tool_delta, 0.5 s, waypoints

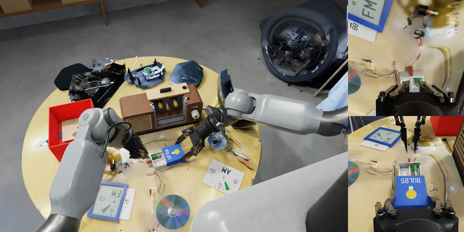R 18 865 497, -67 71 -22, -32 0 95, 68. L -100 827 461, 38 91 14, -29 -3 96, 20. Camera 891, 0 79 62, 100 0 0

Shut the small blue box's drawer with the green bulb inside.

R500500500500500500493 L507496502501498495499
